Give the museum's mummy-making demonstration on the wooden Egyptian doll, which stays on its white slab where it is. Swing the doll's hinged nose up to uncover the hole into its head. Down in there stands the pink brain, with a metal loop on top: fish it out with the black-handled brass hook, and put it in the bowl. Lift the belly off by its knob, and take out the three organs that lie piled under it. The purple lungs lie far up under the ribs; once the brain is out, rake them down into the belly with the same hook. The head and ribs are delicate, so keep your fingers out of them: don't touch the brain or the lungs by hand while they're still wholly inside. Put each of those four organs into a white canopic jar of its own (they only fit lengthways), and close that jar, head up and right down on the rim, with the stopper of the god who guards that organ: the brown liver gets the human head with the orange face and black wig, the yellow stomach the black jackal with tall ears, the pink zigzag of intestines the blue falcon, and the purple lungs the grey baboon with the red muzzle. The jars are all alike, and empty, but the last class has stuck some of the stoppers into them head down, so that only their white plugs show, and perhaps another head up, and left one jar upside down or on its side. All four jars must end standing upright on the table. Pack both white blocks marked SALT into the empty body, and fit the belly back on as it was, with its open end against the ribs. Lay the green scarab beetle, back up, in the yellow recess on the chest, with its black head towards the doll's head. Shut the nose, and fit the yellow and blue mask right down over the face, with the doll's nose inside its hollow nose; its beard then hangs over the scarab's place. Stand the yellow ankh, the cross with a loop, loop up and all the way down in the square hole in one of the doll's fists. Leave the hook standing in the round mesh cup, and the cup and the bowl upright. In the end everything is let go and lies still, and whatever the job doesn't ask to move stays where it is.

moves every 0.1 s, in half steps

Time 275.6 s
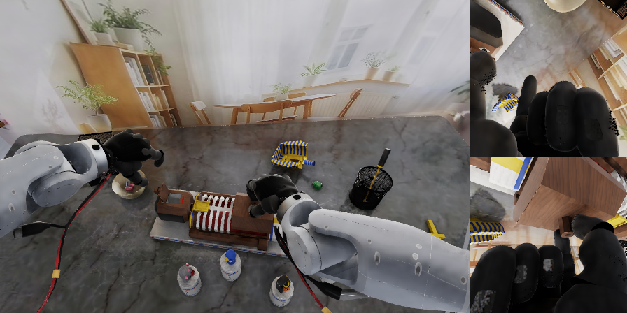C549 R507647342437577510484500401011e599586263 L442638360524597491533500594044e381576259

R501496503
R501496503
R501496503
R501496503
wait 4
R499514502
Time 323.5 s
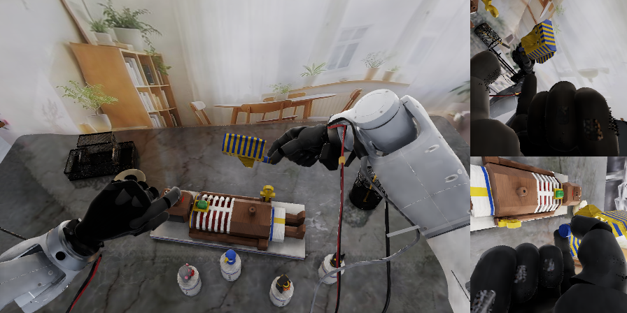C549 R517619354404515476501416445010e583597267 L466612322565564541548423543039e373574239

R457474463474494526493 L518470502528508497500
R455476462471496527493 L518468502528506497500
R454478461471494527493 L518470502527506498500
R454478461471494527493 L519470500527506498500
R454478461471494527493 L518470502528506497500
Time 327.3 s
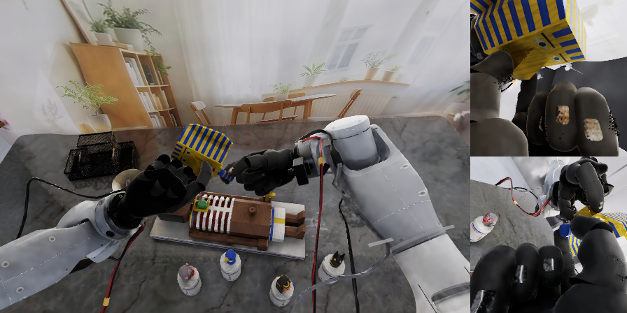C549 R494607334414456474547412494010e575603265 L483601331574535558546411495023e386589253

L500502500500500500481
L500502500500500500481
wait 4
R500500500502500501524
R500500500500500500524
R500500500500500500514
hold
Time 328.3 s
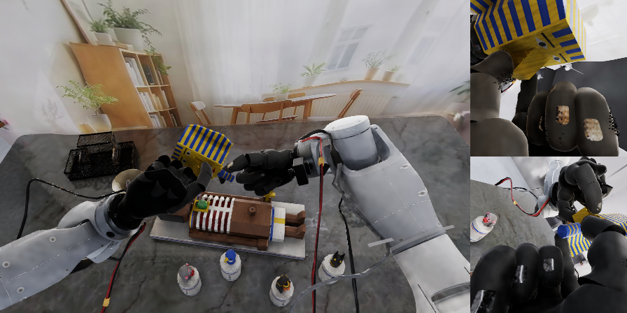C549 R494606333414456473547412494028e575603266 L483601331574535558546411495023e386589253

hold
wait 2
R513506518
R523510531
R525512535
R513508520
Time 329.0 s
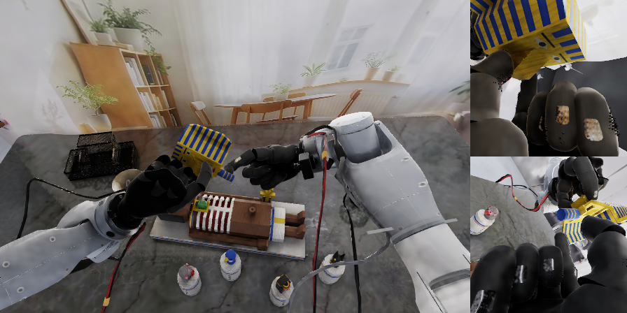C549 R498608338414456473547412494028e575601269 L483601331574535558546411495023e386589253

R511508516
R511508516e509482515
R513506518e511480516
R512508515
R510506514
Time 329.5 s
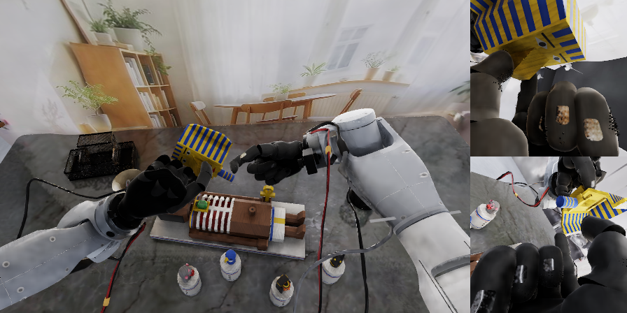C549 R500609342414456473547412494028e576598272 L483601331574535558546411495023e386589253

R509506513
R507506512
R505506510
R503504507
Re508492503
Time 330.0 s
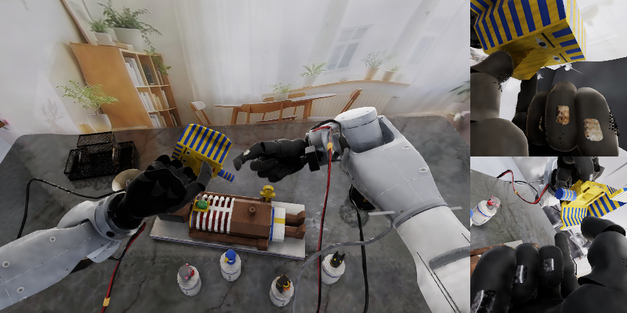C549 R502610344414456473547412494028e576596274 L483601331574535558546411495023e386589253

Re508494503
R503504499
hold
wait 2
R496506517512498496500 L492510490486496500490
R492510535523498493500 L484520480471492501490
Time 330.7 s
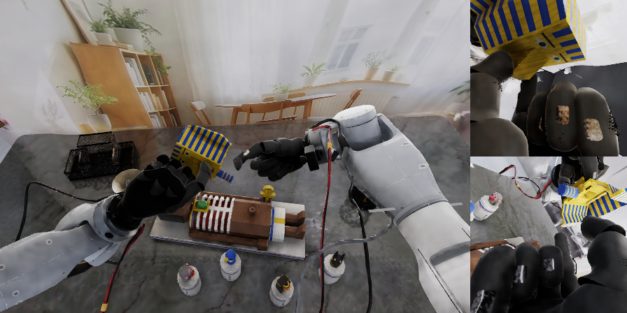C549 R502611346414459470545412489028e576594276 L482602330573538557545411502023e385588251

R486508544528496494500 L482528472464490501490
R487508542529496492500 L484528469464490501490
R487508539529496492506 L484526473465492499490
R488506537528496494506 L483526478465492499490
R487508532526496493500 L484526485466490502490
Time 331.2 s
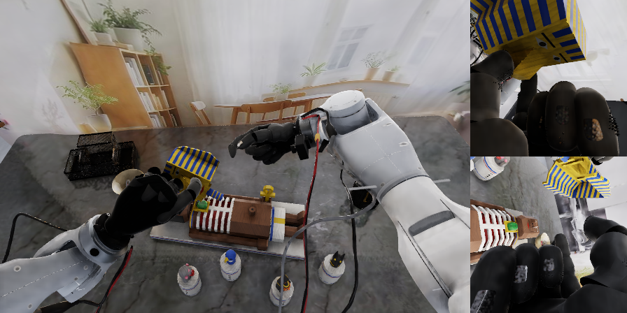C549 R499614356413475458540414468032e569589283 L477609325567556548543417535023e378582243

R489508529527496491500 L483526489466490502490
R489508521529496492500 L482524495467490500490
R488508519529496492500 L481526500467490500490
R487510513529494492505 L482524505465490499490
R486508510528494494505 L483522508465490499490
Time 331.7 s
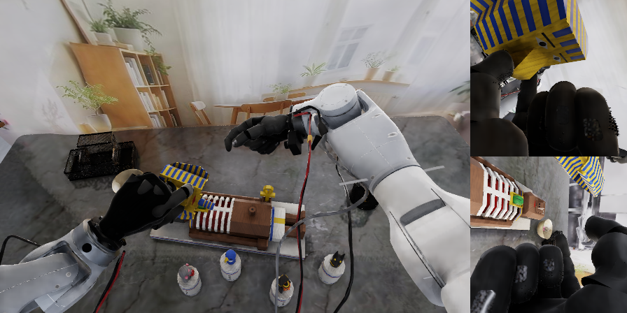C549 R496617361413493451536423447035e567586286 L472616326564569534538434564023e375577240

R488510507528496494505 L481522514467490500490
R488510504529496492500 L481522519468490501490
R489514498527494491500 L482520524468490501490
R489514495526494493500 L483518527467490500490
R488514492528494494500 L480516535468490501490
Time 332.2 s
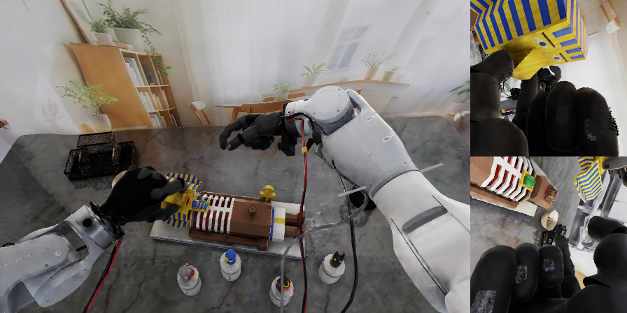C549 R494619362415512448534437430038e569588284 L468623331561578515531459586023e374576241

R489514491529494492500 L480518539468490501490
R491514485527496491505e528510482 L480518546469490499490
R489514481527496491505e532510480 L481518552469490499490
R489516472527494491500 L479518558468488501490
R489514469526492493500 L479516558471488501490
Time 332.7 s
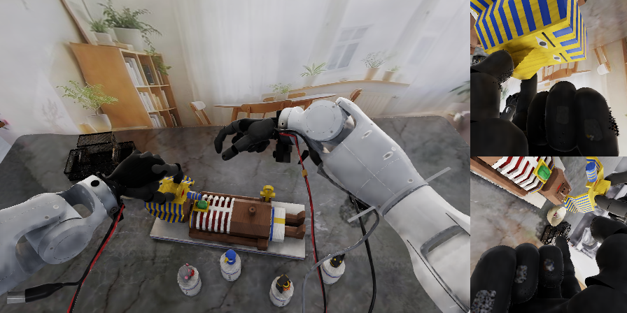C549 R491622359419532451532454417041e575591279 L463629342560580496522488597023e377578247

R492510479517494496500 L486508541483494501490
R494510480514496497500 L491512530488496500490
R494510480517498496500 L493520526487494499490
R493510477515496495500 L494522525487494501490
R495508482509496496500 L495512516493498500490
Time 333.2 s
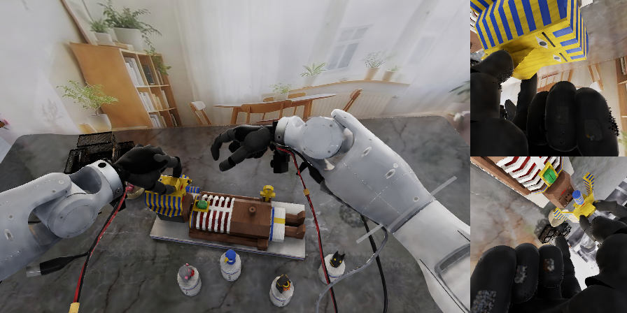C549 R490624355422541454533465412042e579594275 L461633349561579489518500598023e380581252

R497504486508498498500 L497512508
R497506486508498498500 L498516503
R495506485508498498500 L500518500
R496506488508498498500 L500518500
R496506488508498498500 L500518500
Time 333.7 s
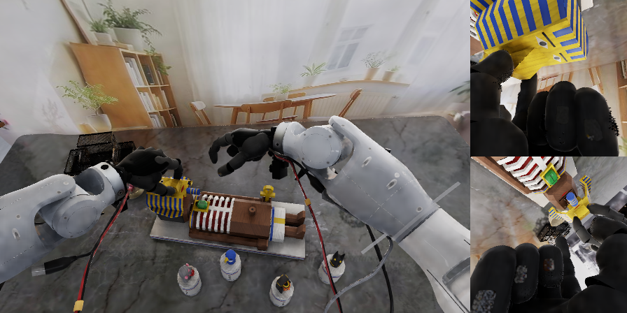C549 R489624353423546456534472410042e581595272 L461637349561578488518500598023e381582253

R497506486508498498500 L500518500
R496506488 L500514500
R498504492 L500506500
R499502497
hold
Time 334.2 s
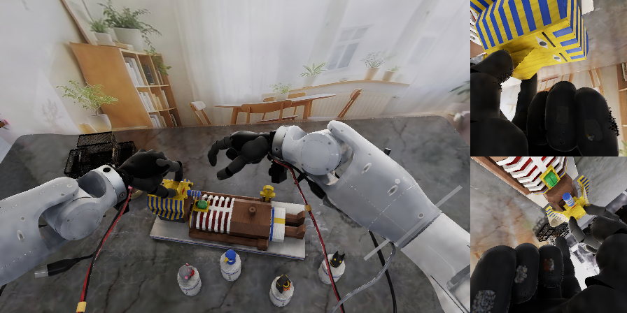C549 R489625351423548457534474410042e582595271 L461638349561578488518500598023e382583253

hold
L500508500
L500514500
L500512500
L500510500
L500508500
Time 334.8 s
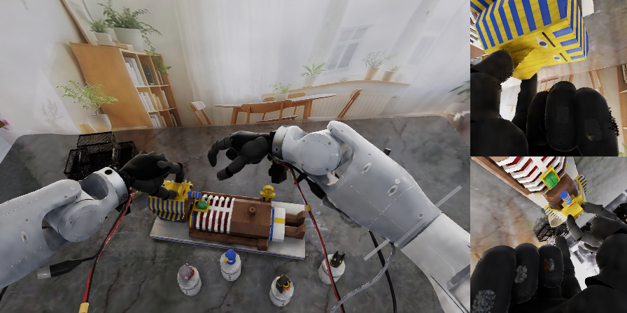C549 R489625351424548457534474410042e582595271 L461640349561578488518500598023e383584253

L498512499
L498512499
L497514501
L494514501
L493516500
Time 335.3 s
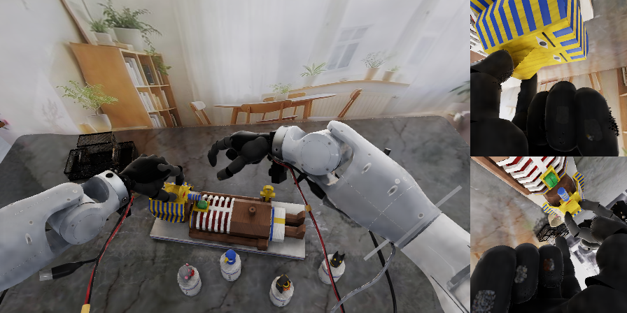C549 R489625351424548457534474410042e582595271 L460643350561578488518500598023e383585253

L496516500
L498516499
L500510500
L500512500
L500514500
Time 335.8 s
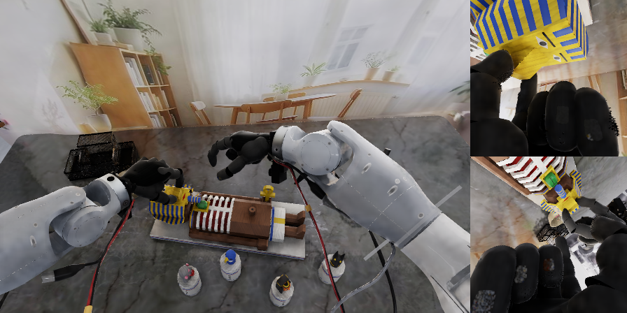C549 R489625351424548457534474410042e582595271 L460646350561578488518500598023e384586253

L498512499
L498506499499500502519
L500502500502500501519
L500502500500500500513
L500500500
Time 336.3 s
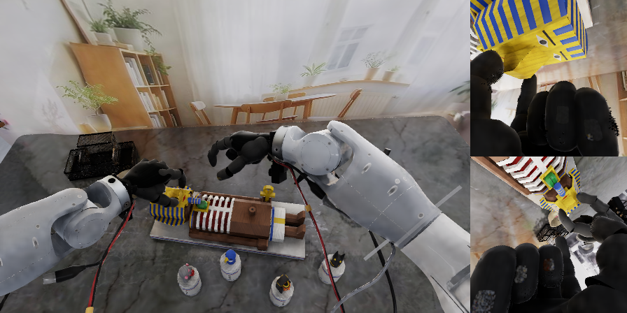C549 R489625351424548457534474410042e582595271 L460647350561579489518500598036e384586254

hold
hold
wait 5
R529498495507504497500 L500482500
R560498491510508495500 L500464500
R571500489510508495500 L499454502
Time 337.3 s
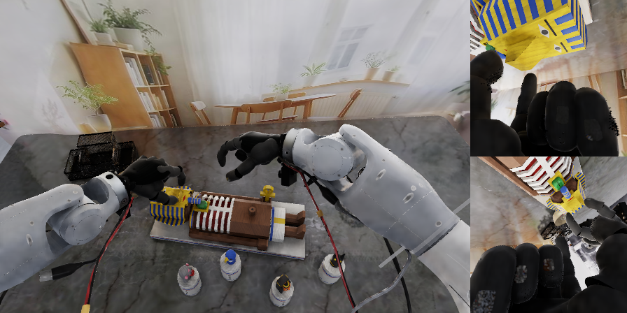C549 R496625350423552462531478408042e588595267 L460643349561578488518501598036e383585253

R571498489510508495500 L499454502
R571496489512508496500 L500454500
R570498490510508495500 L502454501
R570500488510508495500 L482462495504496498500
R572496487513508494500 L460466489507494497500
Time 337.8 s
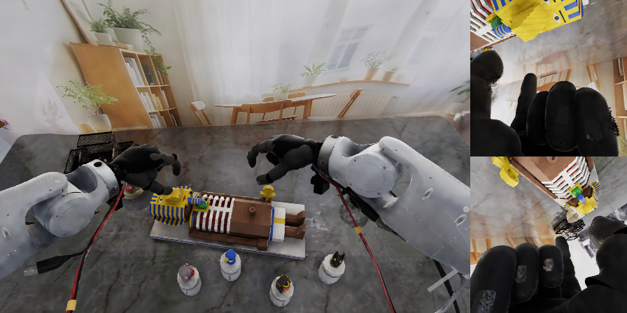C549 R511624348423557472524485404042e598592257 L459633349562578489517500598036e380581252

R570498488512508493500 L452476486506494499500
R570498488510508495500 L450480482505494496507
R570498488510508495500 L445482482506494494507
R566500490510508495500 L445488482505494496500
R540500493507504497500 L468494487
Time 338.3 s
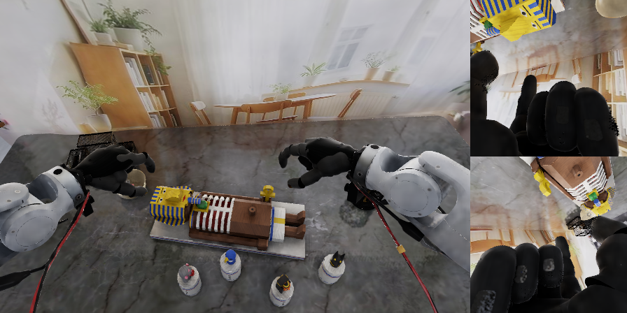C549 R528623345424562484517495402042e608585247 L445628346565576497511494599042e373572243

R533502493505502496500e520474484 L476494489503496499500
R532498494505504496500e520472484 L475492491
R533500493505504496500 L472494492504496498500
R526500493 L479494492
R522500495501502498500 L484498492
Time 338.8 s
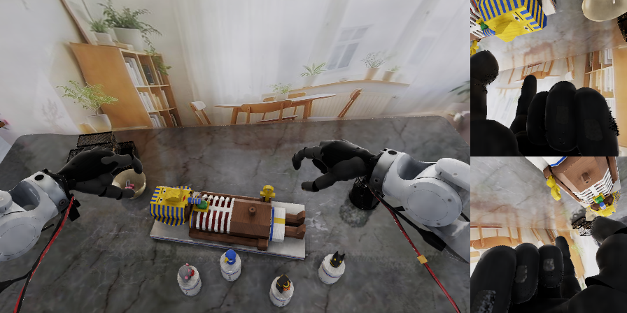C549 R536623344425565488514499401042e613580243 L439626343566575501508491599042e371568239

R518498497503502499500 L487496494501498498500
R515498498504502498500 L486496496
R515500498 L487498494
R515498498503502499500 L487496494503498499500
R514498500 L490498496
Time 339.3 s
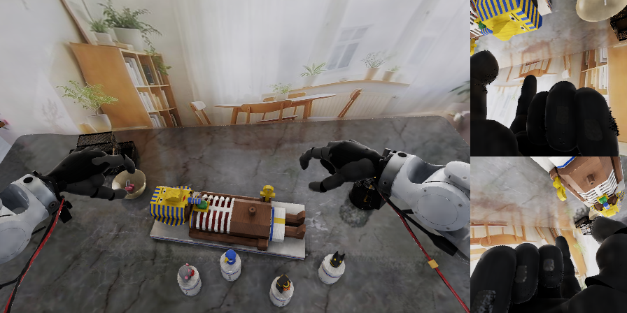C549 R540623343425565491513501401042e614578241 L436625343567574503507490599042e370566238

R508500498 L495500497
hold
hold
hold
hold
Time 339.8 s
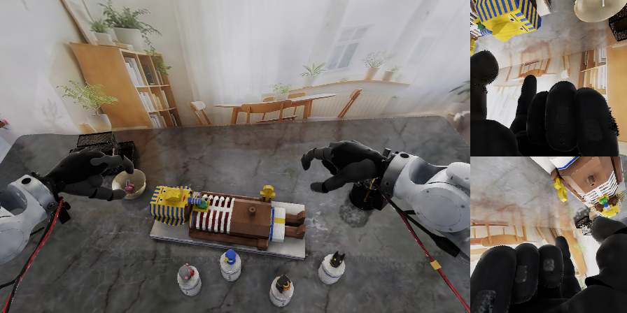C549 R541623343425565491513501401042e614577240 L435625342567574504506489599042e370565237

hold
hold
hold
hold
hold
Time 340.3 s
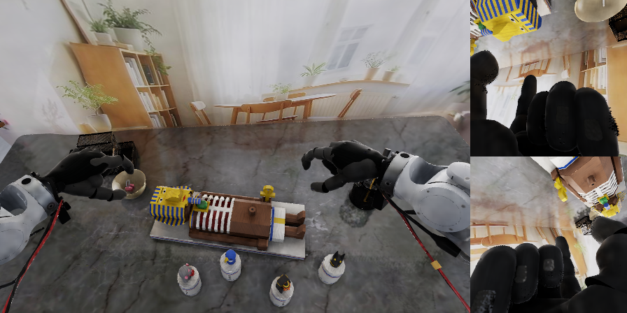C549 R541623343425565491513501401042e614577240 L435625342567574503507489599042e370565237

hold
hold
hold
hold
hold
